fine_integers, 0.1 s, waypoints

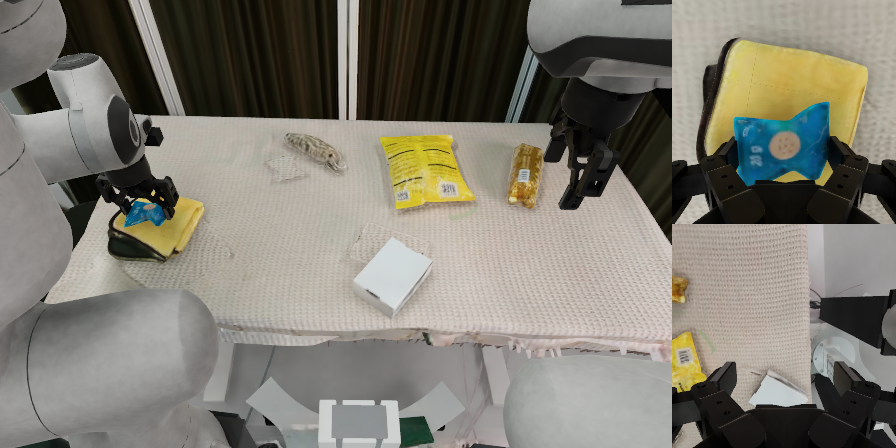R 328 -247 297, -2 -2 -100, -100 -2 2, 85. L 414 445 52, 0 1 -100, 4 -100 -1, 75. Camera -118 0 699, 64 8 -76, 11 -99 -1
32849,-24666,29685,22214,-21858,-2,8495,41416,44489,5171,-31359,-611,-4,7481

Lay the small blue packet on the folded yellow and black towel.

32846,-24666,29682,22213,-21857,-3,8496,41484,44290,5136,-31432,-627,66,7500
